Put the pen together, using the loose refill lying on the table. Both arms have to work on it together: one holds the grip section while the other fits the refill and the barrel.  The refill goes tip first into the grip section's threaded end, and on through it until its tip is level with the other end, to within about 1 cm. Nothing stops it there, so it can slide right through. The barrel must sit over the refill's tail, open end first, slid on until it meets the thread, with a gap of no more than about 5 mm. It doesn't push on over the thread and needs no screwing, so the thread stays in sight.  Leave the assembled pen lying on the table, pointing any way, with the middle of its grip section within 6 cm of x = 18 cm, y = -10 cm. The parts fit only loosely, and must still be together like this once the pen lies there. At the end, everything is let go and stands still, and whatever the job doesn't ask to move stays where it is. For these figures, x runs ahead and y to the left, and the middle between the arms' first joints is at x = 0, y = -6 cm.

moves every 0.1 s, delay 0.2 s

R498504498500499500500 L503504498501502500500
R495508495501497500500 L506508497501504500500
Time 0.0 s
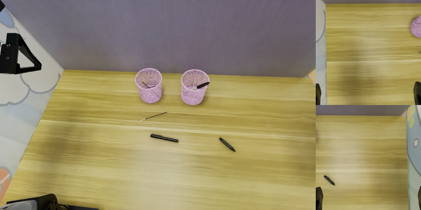C560 R586561297506588547600498491098 L424564312507590543599498490098

R491516494502494500495 L512514497503508500495
R487517494505491500495 L518517499505512500495
R482522492506488500492 L524524498506517499492
R478527492506485500492 L528528499506520498492
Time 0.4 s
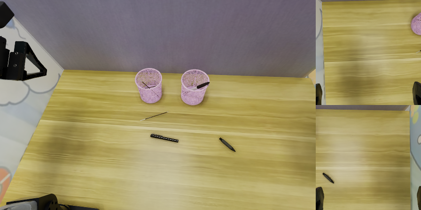C560 R585568296504589546600499494094 L426569311508590543599499485094

R480521494505487501495 L525522498504517497493
R479521495505486501492 L526522498505518497492
R478524496506485501493 L528524500506520497492
R478523494505485501500 L527523498505519497494
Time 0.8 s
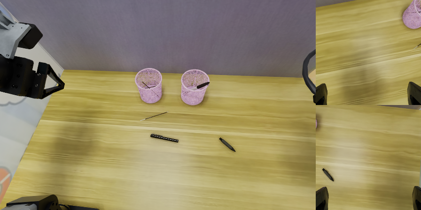C560 R581577294499587550600499504083 L433579312516588546595499469082

R477524494505484501492 L528524498505520496492
R477526495506484501495 L530526498506521496492
R478524495505485502500 L528523497505519496495
R478523495505485502492 L528525497504520495492
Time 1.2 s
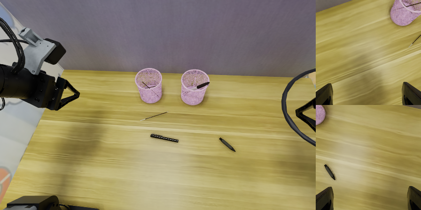C560 R575588292492585551599499517073 L440589312525585546588499453070

R478523496506484502495 L528526499504520495492
R478524495506485502495 L529527497503520495495
R477525494506484502492 L530530497502521494492
R476527494506484503495 L531533497502521494492
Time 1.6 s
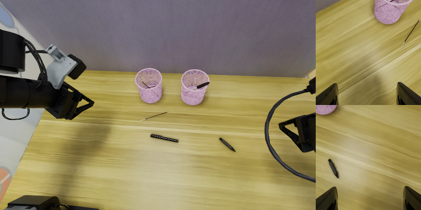C560 R570599290484584552596500529067 L447599312535583544579499438061

R477524495505485503495 L529530496501520494495
R476525494505484503492 L530530494501521494492
R475527495506483503492 L531530496503522493492
R478524494505485503495 L528527494502520493495
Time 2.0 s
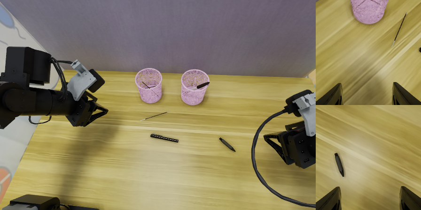C560 R565609288476582552591501541056 L454610313546580538566498425049

R478525493503485503492 L528527492501520493492
R478525494503485504492 L528524494502519493492
R479526493502486504500 L527523494502519493500
R480524493502487504495 L524521493501517493494
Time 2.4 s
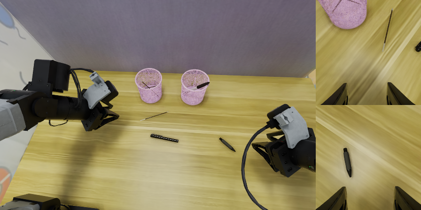C560 R560618286468580551586501551047 L461619312554578532554498416039

R482518494502488503495 L521516494501515494495
R484513495502489503500 L519513494501513494500
R487508497502492503500 L515508494501510495500
R489506498503493503500 L513507494501509495500
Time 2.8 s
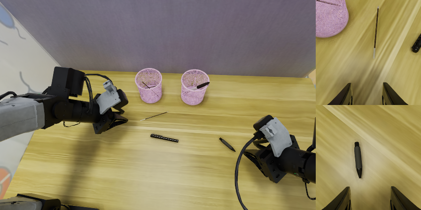C560 R556626284462579548580503560040 L466626312561575525541497409032

R489506498503493502500 L512506495501508495500
R490505498502494502500 L511505496500508495500
R492502498501495502500 L509503495499506496500
R493499499502496502500 L508499496500505496500
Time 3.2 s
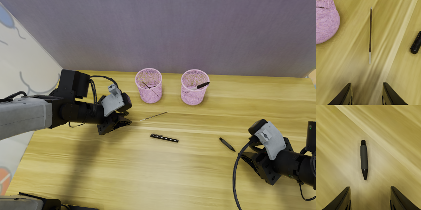C560 R554629284459578547577503563040 L469629312564574522535498406032

R494495503503496502500 L508493501502504496500
R495491505505497501500 L508489504504504496500
R495491505505497501500 L507489504504503496500
R496491505505497501500 L507489504504503496500
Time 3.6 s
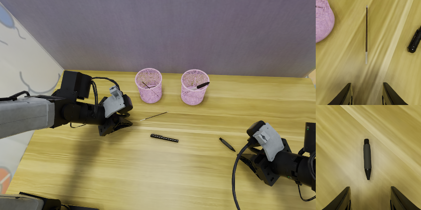C560 R553630283458578546576504564040 L469630311564574520533497406032

R496492505504497501500 L507489504503503496500
R496492505504497501500 L507489504503503496500
R496492505504497501500 L507489504503503496500
R496492505504497501500 L507489504503503496500
R496492505504498501500 L507489504503503496500
R496492505504498501500 L507489504503503496500
R496492505504498501500 L507489504503503496500
R496492505504498501500 L506490504503502497500
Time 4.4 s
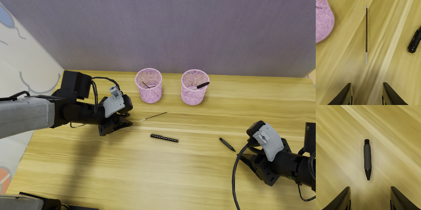C560 R553630283458578546576503565040 L470630311565573520533497406032

R496492505504498501500 L505492504503502498500
R496493505504498502500 L503494503502501499500
R497494504503498501500 L502494504
R498496502 L502495504
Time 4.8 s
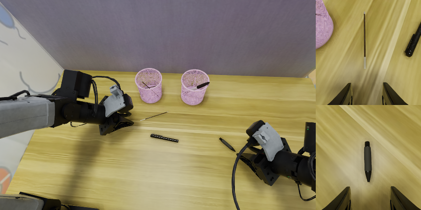C560 R553629284457577547575502566040 L471629311567572519531497405032

R499497502 L502495503
R499497502 L501496503
R499497502 L501496503
R499497502 L501496503
R499497502 L501496503
R499497502 L501496503
R500497502 L501496503
R500497502 L501496503
R500497502 L501497502
R500497502 L500497501
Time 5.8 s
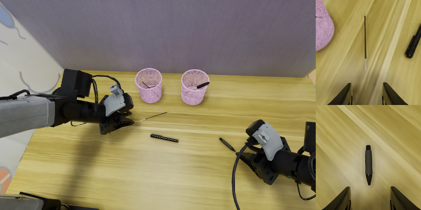C560 R552629284456576547575502566040 L471628312567572520531498405032

R500497502 L500498501
R500497502 L500498501
R501497502
R501497502 L500498501
R501497502
R501498501
R501498501
R501498501
hold
R501498501
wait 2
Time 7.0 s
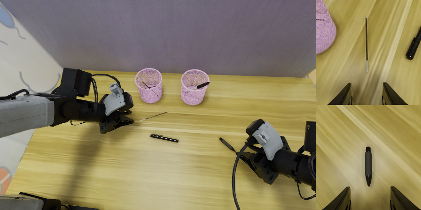C560 R552628285456576548574501567040 L471627312567571520530498405032

hold
hold
R499505499498501501500 L502505499
R497510498497500501500 L503510498498500500500
R494515500497501501500 L507516498497500500500
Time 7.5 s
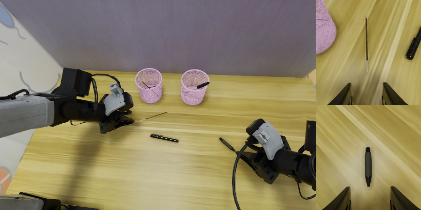C560 R552628285456576548574501567040 L471627312567571521530499405032

R491519501496500501500 L510523496495499501500
R490524498494501501500 L513528495493498501495
R491529495492503500500 L512531494492497502495
R492529495492504499500 L508532493492496503500
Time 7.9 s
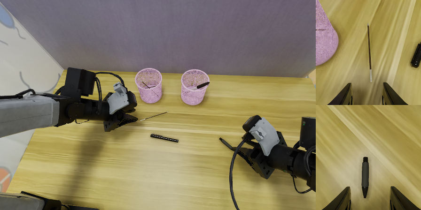C560 R549629288454574549572499569040 L476628315569569522528502404030

R494529495492504499500 L504532493492495504500
R498527493492505499500 L499530491492495504500
R500525490493504499500 L495530490492496505500
R502522489494504499500 L493529489492496505500
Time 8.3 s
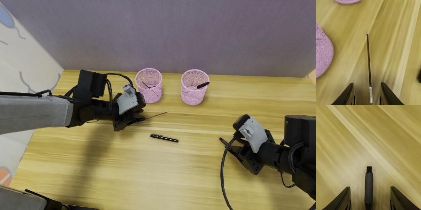C560 R546633291453574548572500570040 L480632316570568522528502404028

R502521489494503499500 L493528489493497504500
R502520488494503499500 L493525489494497504500
R502518488494503499500 L492525488493497504500
R502516488494503499500 L493522488493497504500
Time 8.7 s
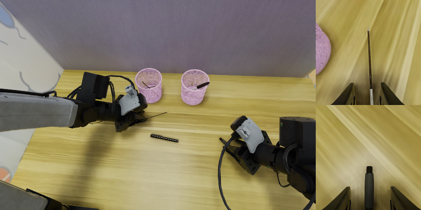C560 R546635291453574548572500569040 L481634316570568522529501404028

R502515489494503499500 L493521488493497504500
R502511493496503499500 L494516492496497504500
R502507496498503499500 L495511496497498503500
R502507496498503499500 L495511495497498503500
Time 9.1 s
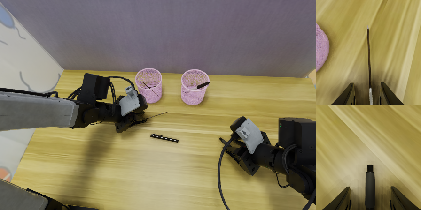C560 R546636290454574548573501569040 L481635316569569522529500404028

R502507496498502499500 L495511495497498503500
R502508495497502499500 L495511495497497503500
R502508495497502499500 L495511495497497503500
R502507495498502499500 L495512495497498503500
R502507495498502499500 L495512495497498503500
R502508495497502499500 L495511495497498503500
R502508495497502499500 L495511495497498503500
R502508495498502499500 L495511495497498503500
R502508495497502499500 L495511495497498503500
R502508495497502499500 L495511495497498503500
R502508495497502499500 L495511495497498503500
R502508495497502499500 L496510495497498502500
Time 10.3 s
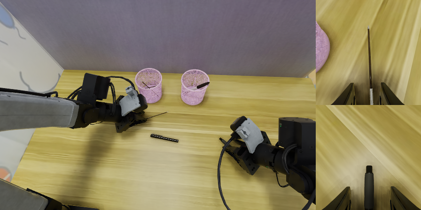C560 R546636291454574549573501568040 L480635316569569522530501405028

R502508495497502499500 L497509495497499502500
R502508495497502499500 L497508495497499501500
R502508495497502499500 L497508495
R501507495498502499500 L498508495
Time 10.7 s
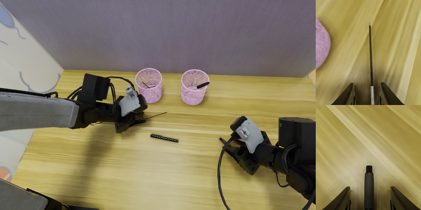C560 R546636291454574548573501568040 L480636316568570523531501405028

R501506495 L498508495
R501504496 L498508495497499501500
R500502498 L498508495497499501500
R500502498 L498508495
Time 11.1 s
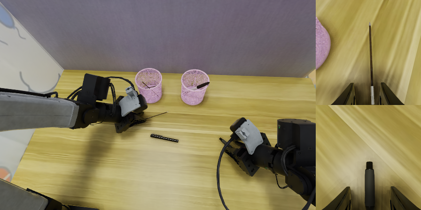C560 R546637290455575548574501567040 L480636316568570523531501405028

R500502498 L498508495
R500502498 L498508495
R500502498 L498507495
R500502498 L499504497
R500502498 L499503498
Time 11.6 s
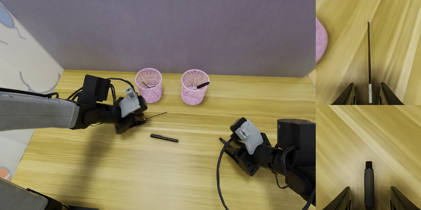C560 R546637290455575548574501567040 L479637315568570522531500405028

R500501498 L499503498
L499503498
L499503498
L499503498
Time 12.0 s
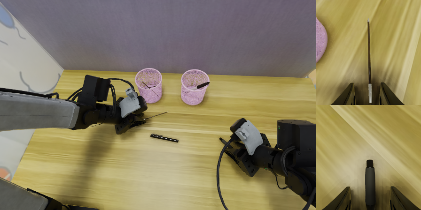C560 R546638290455576548574501567040 L480637315568570522531500405028

L499503498
L499503498
L499503498
L499503498
L499503498
R500500500500500500495 L499503498499500500495
R500500500500500500495 L499503498499500500495
R500500500500500500492 L499503498499500501492
R500500500500500500492 L499503497498500501492
R500500500500500500492 L499503497498500501492
R500500500500500500492 L499503497498500501493
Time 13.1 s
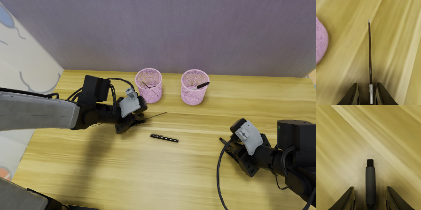C560 R546638290455576548574501567029 L480637316568570523531500405017

R500501500500500500492 L499503497498500501494
R500501500499500500492 L499503497498500501495
R500501499499500500492 L499501499500500500495
R500500500500500500493 L500500500500500500495
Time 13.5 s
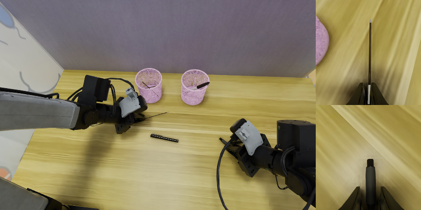C560 R546638289455576548574501567017 L480637316568570523531500405005

R500500500500500500494 L501491505503500499500
R500500500500500500495 L503482510506500498500
R500493505503500500495 L505476512508501498500
R500486510505500500495 L508470514509503497506
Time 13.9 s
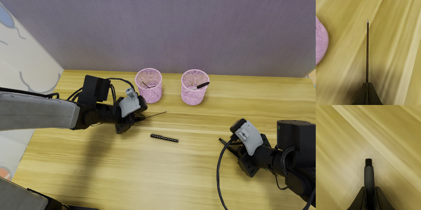C560 R546638289455576548574501567009 L480637316568570522531500405001

R498479514508499499495 L513467511509509498500
R497474516510499499506 L519465509510515498500
R493468512513496496500 L525468504509521498500
R491465507514495493500 L529471500508526497500
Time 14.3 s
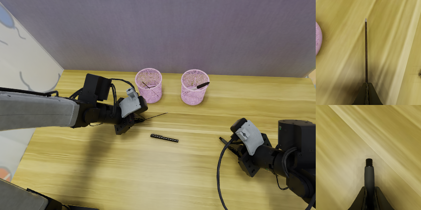C560 R546636290455574550574499567009 L480636314567573517529496404001

R487465500515492490500 L532471499509529496500
R487468497516491487500 L533471498509530495500
R487476493517490485500 L533468498510530494500
R488484489518490484500 L534467499511530493500
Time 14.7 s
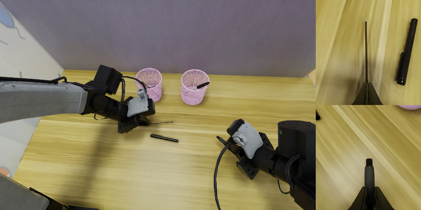C560 R542628288456572554568488572009 L485634308565576498507491401001

R489491487518491484500 L534468499511530493500
R491497486516492483500 L533470497510530493500
R496498492514495486500 L533471498510529492500
R501497498511498488500 L531472499510526491500
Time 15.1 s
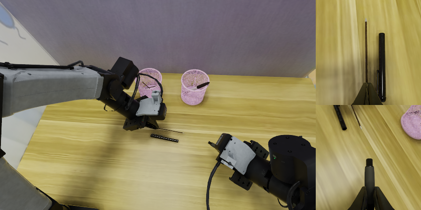C560 R534623282455566560552464578009 L493629302558578476475489404001

R505499501507501491500 L526476504509519490500
R505500502504501494500 L524478505508514489500
R505500503503501496500 L522478504506511489500
R504500502502501497500 L521479504505508489500
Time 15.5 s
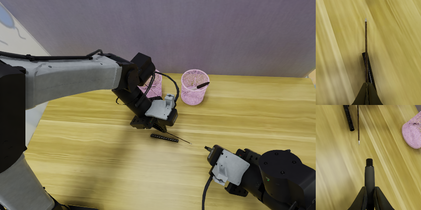C560 R533622280459564565547454576009 L498627299552578465455490411001

R503499502502500497500 L520479504504505488500
R501497503 L519480503503503488500
R500496503 L518481503502502489500
R500496503 L517482502502502489500
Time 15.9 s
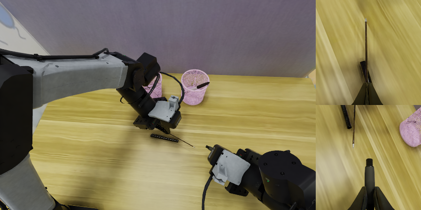C560 R533622281460564565547453575009 L501626298552577463451491413001

R500495503 L516483503502501490500
R500494503 L514483504502501490500
R500495503 L512484505502501491500
R500494503 L511482506503501491500
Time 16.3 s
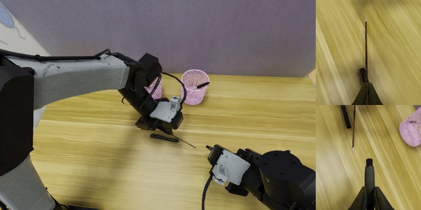C560 R533622281460564565547453575009 L502625296553575461449491414001

R500494503 L511479506504501491500
R500495503 L511480506504501491500
R500495503 L511480507504501491500
R500495503 L511480507504501491500
R500494503 L511480507504501491500
R500494503 L511480507504501492500
R500494503 L511480507504501492500
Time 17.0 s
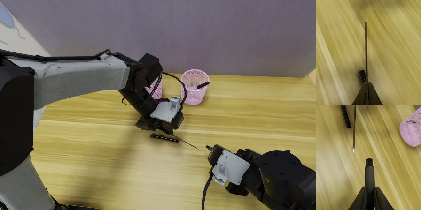C560 R533622281460564565546453575009 L503625296554574461449491414001

R500494503 L510481507505501492500
R500495503 L510482508505501492500
R500495503 L509482507505501493500
R500494503 L509482507505501493500
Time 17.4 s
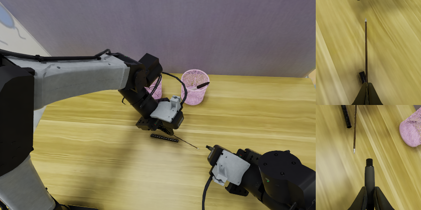C560 R534622281460564565546452575009 L503625296555573460449491414001

R500494503 L509482508505501493500
R500494503 L509482508505500493500
R500495503 L509482508505501493500
R500494503 L509482507505501493500
R499494503 L509482507505501493500
R499494503 L509482507505501493500
R499494503 L509482507505501493500
R499494503 L509482507505501493500
R499494503 L508483507505500494500
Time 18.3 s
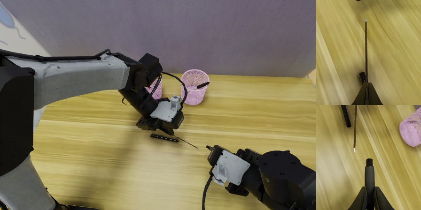C560 R534622281461565566546452575009 L503625296555573460449491414001

R499494503 L506485506504500495500
R499494502 L504490504503500497500
R499494503 L502495503
R499494503 L502496502
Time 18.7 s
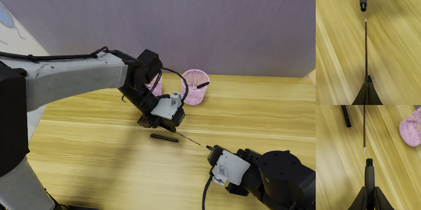C560 R534622281461565566546452575009 L505621297558572462449496414001

R499494503 L502496502
R499494503 L501496502
R499494503 L501496502
R499494503 L501496502
R499494503 L501496502
R499494503 L501496502
R499494503 L501496502
R499494503 L501496502
R499495502 L501497502
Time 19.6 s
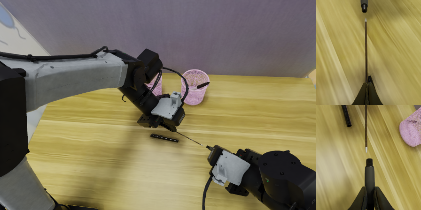C560 R534622281461564566545451575009 L505621297559572462449497414001

R499497501 L501498501
hold
hold
hold
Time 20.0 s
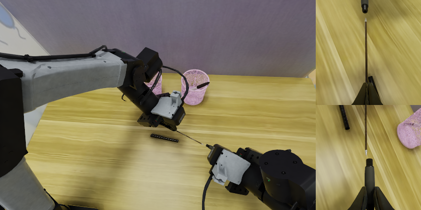C560 R534621281461564566545451574009 L505620298559572463449498414001

hold
L501500500
L501499500499500499500
L502498500
L502498500499500498500
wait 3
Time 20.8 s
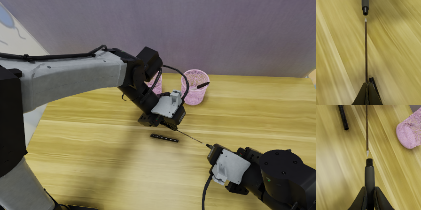C560 R533621281461564566545450574009 L506620298560571463449499414001

hold
hold
hold
L500501499
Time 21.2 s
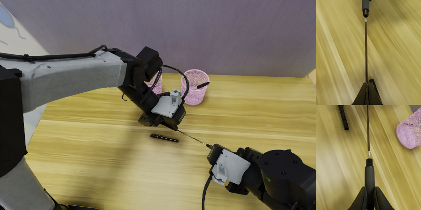C560 R533621281461564566545450574009 L506619298561570463449499414001

hold
L500501498499500500500
L500501498
L501501497
L502501497
L502501497
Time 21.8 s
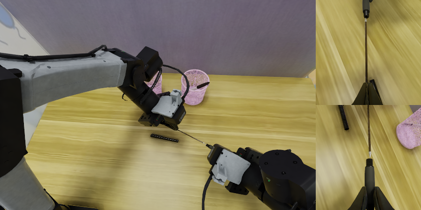C560 R533621281461564566545450574009 L506619298561570463449499414001

L501501496
L501502497
L500501497
L500501497
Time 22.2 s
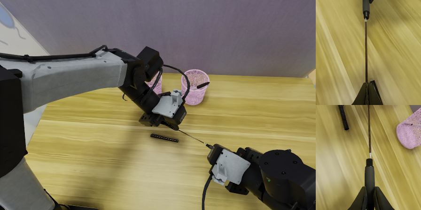C560 R533621281461564566545450574009 L507619298561570463448500414001

L500502497
L500502497
L500501497
L500502497
L500502497
L500501497
L500501497
L500502497
L498504498499499503500
L496506499500499505500
L495506499500499505500
L494507499500499506500
L495506498499499505500
L497504498499500504500
L498503497498500503500
L499501497498500501500
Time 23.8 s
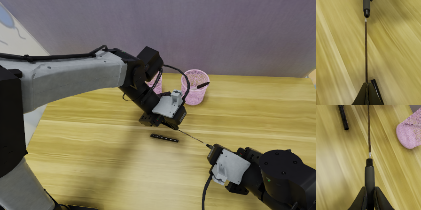C560 R533621281461564566545450574009 L507619298561570463448500414001

L500501496
L500501496497499501500
L500501496497499501500
L499501496497500501500
L499502496497500502500
L499502497
L499502497
L499502497
